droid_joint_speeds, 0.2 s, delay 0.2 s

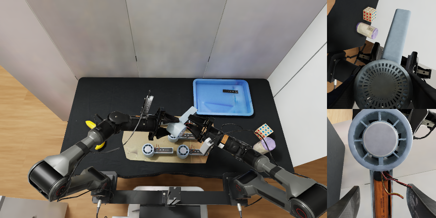R joints 29 61 -16 -41 -49 -51, 206 -68 294, 52 85 1, 16 -11 98, 51. L joints -33 72 -44 -83 47 -5, 186 -3 303, 10 -93 -35, 37 -29 88, 59. Camera -110 30 1013, 46 1 -89, 2 -100 0

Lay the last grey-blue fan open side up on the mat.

[0.09, 0.16, -0.04, 0.16, -0.06, -0.16, 0.48, 0.00, 0.00, 0.00, 0.00, 0.00, 0.00, 0.83]
